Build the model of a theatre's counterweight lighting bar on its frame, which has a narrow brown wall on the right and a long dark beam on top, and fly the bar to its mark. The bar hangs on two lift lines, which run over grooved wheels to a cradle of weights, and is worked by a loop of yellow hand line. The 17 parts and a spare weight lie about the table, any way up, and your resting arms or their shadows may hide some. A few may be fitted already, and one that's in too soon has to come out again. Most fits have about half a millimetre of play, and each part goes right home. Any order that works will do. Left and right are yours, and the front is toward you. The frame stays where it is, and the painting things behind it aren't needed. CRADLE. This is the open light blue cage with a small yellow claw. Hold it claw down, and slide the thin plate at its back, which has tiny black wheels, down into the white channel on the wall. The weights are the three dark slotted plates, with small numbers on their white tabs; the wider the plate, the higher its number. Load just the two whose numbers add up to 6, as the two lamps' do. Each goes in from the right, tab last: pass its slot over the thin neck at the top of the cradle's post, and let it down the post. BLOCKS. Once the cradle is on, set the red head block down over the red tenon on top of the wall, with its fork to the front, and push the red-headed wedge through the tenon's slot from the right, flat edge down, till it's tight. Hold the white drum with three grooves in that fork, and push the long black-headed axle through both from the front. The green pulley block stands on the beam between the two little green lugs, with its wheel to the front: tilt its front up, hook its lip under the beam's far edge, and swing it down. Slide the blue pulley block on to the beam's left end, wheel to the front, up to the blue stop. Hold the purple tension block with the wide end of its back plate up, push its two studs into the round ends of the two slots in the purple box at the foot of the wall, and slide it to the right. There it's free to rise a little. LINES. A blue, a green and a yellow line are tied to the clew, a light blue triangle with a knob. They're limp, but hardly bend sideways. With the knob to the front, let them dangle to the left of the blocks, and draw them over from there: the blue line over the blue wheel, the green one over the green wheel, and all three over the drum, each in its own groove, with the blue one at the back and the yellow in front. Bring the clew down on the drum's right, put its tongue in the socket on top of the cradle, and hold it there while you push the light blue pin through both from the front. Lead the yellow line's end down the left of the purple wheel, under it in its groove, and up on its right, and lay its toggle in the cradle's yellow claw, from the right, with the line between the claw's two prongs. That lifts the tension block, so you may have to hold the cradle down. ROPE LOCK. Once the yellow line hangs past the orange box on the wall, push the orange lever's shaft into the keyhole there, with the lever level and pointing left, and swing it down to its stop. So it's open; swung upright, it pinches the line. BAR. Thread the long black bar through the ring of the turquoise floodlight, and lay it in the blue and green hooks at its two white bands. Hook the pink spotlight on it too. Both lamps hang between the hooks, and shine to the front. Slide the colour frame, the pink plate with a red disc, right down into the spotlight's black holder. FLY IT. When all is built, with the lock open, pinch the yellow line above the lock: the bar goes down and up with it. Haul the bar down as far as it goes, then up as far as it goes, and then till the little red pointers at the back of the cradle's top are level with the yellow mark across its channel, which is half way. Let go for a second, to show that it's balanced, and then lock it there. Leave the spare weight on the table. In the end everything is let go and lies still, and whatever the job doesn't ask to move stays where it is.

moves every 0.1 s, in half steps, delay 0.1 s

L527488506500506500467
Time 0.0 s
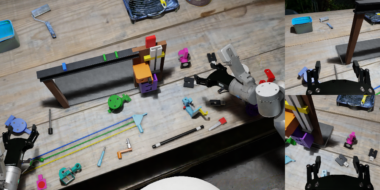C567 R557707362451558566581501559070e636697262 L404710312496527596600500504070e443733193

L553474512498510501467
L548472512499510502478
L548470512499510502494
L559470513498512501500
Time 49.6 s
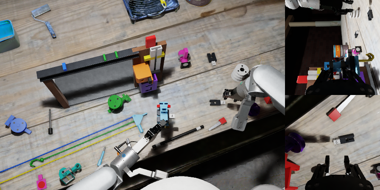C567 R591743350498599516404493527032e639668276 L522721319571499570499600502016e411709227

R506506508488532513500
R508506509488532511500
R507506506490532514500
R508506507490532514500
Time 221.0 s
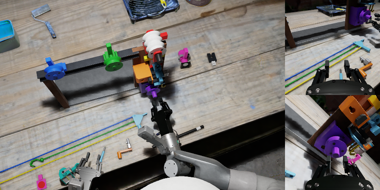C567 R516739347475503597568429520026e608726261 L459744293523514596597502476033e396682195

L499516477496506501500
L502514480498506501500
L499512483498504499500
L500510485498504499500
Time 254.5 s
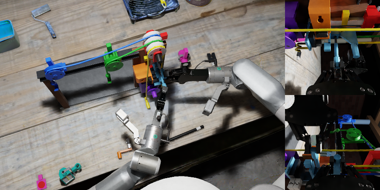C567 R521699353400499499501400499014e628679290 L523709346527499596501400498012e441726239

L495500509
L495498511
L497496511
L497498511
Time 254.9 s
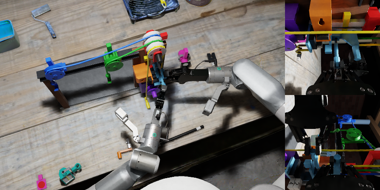C567 R521699353400499499501400499014e628679290 L522710348527499596501400498012e441726240

L496498513
L493498515
L495498509
L497498510
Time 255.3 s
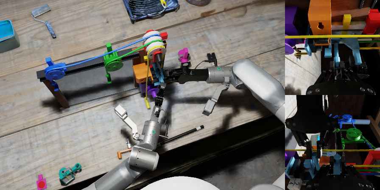C567 R521699353400499499501400499014e628679290 L522710350527499596501400498012e442726240

L496498513
L495498509
L496500505
hold
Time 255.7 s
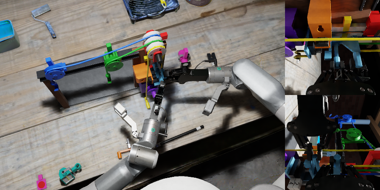C567 R521699354400499499501400499014e628679290 L521709352527499596501400498012e442725241

hold
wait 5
R500500500500498500514 L498500501500500500514
R500500500500498500512 L498500501500500500512
R498500499500500500509 L498498501500500500509
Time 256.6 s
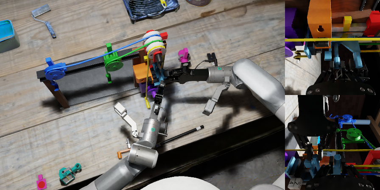C567 R521700353400500499500400499024e628679290 L521710352527499596501400498022e442725241

R496492499
R498492499
R501494502
R501494502
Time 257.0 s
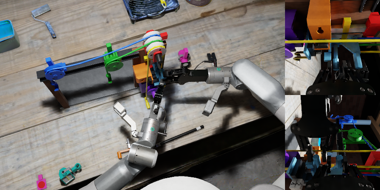C567 R521699353400499499501400499024e628679289 L521709352527499596501400498023e441725240

R499496502
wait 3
R521500500 L496502480
R542500500 L491502462
R546518493491510502500 L479502446505500512500
R536530484479518506500 L468496438512500522500
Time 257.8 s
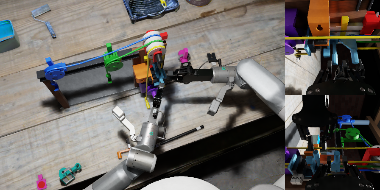C567 R527699354400497502503400500024e631678287 L519708345527498596505400496023e437725237

R521530479482512503500 L475498459508502515500
R509530484484510504500 L466498469508502515500e458492466
R504528487479516506500 L451490462512502522500e447484455
R505530485479514506500 L450498466511500520500
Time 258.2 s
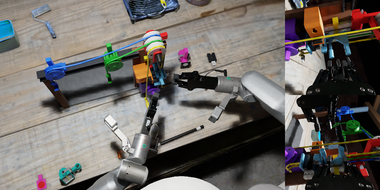C567 R530704351401493514509401513024e635676282 L511707337530494595519403488023e427722231

R503530484482512505500 L447496469511500520500
R500530485479514506500 L441494468512502522500
R498528485479512506500 L444494471510502522500
R498528487481514507509 L442492472510502522500
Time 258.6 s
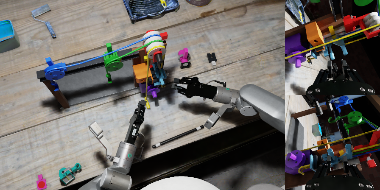C567 R530708349404491525516405525024e637676279 L500706331532491594533407481023e415715222

R495528488481516507509 L436488470514502523500
R496530486479514506506 L435490472515500521500e457458441
R494528486479512506500 L437492473513500521500e462456438
R493530488479514506500 L433496472510500522500
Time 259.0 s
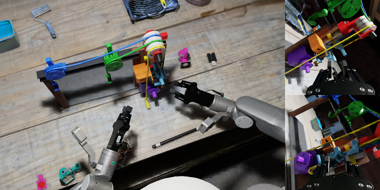C567 R529713348408490538525410535033e637676277 L488703325535487593545416471023e406706211

R493528488481514507500 L433494472510502522500
R491528487481514507500 L435494472510502522500
R489528488479514506500 L433496474512500522500
R487526488479512508500 L433496474512500522500
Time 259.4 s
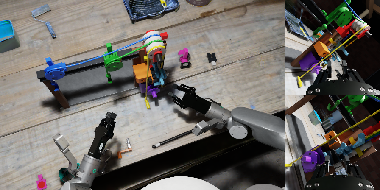C567 R528718348414491550534417544033e637677277 L475701319539484591557427463023e399693201

R487526488481512509500 L430496475510500522500
R487528488481514507500 L428494474510500522500
R487526488479514506500 L428494474512500522500
R485526487479514508500 L428494476512500522500
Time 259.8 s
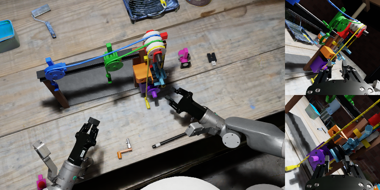C567 R527723347420494560543425550033e636680278 L462699313542483589567440456023e396680192

R485526487481514509500 L428496476510500522500
R483526487481512509500 L428496476510500522500
R484526489481512509500 L430494477512500522500
R484526489479514508500 L430494475512500522500
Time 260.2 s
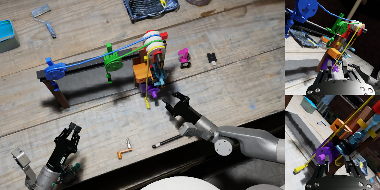C567 R525728346428498569554435554033e635683279 L448697308546482587575455451023e396669186

R484526489479514508500 L428494474510500522500
R488514490488506505500 L456498487506500514500
R488514490488506505500 L456496487507500512500
R488522492484512506500 L446490478511502518500
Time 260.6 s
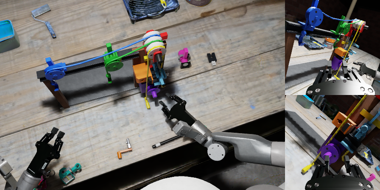C567 R523732346434504575561444556033e632687280 L438696304549482585578467447023e397663183

R482522490481514509500 L428492476512500522500
R488512492490508505500 L456496487507500512500
R488512492490508505500 L456496487507500512500
R487522494483512507500 L446492478511502518500
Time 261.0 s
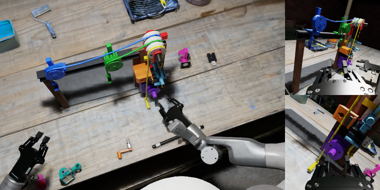C567 R522736346441509580568452555033e630692281 L427695300552482583581479445023e398659182

R482522490481514509500 L428492476512500522500
R488512492488508505500e489526495 L456496487506500514500e501486504
R484516491486508506500e485530493 L456496487506500514500e499490504
R486530492478516510500 L447502476509502517500
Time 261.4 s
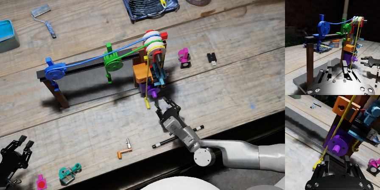C567 R520740345448516584575461554033e627697281 L416693297555483582582493443023e398658182

R484520491483512509500 L453498484509500513500
R482522490481514509500 L483500495
R481528492476520510500
R474532490473522513500
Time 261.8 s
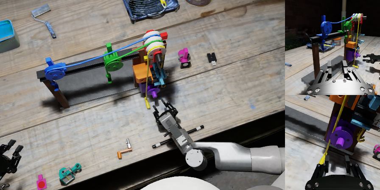C567 R517745344458526587584475548033e621704281 L410693295556484581582500443023e398658182

R477534493471522512500
R483520493483512507500
R487516494488510507500e478532483
R491524495483514507500e473538479
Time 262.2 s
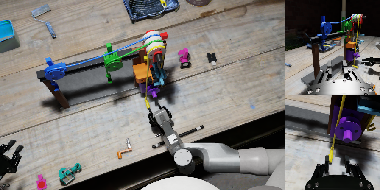C567 R514751343468538587591488539033e614712281 L411693295556484581582500443023e398658182

R488524492481514507500
R491514495491508503500
R490510497493506504500
R494512498490508505500
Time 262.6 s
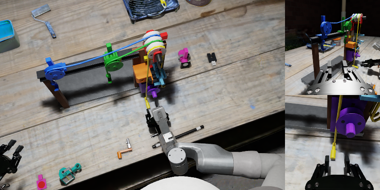C567 R512754343472544586594493534033e610717278 L411693294556483581582500443023e398658182

R492512498490508505500e480528475
R493514496491508503500e480530471
R492518491488508505500
R493512496491506503500
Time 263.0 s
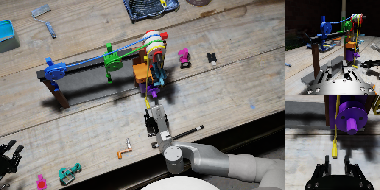C567 R511756342476549584596499528033e607721275 L411693294556483581582500443023e398658182

R496506499
Re495510488
Re495508488
R497504495
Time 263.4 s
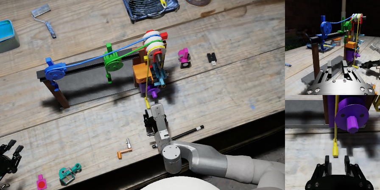C567 R511757343477550583596500527033e605722274 L411693294556483581582500443023e398658182

R497502497
hold
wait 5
R495510517502502501500
R491518531504502501500
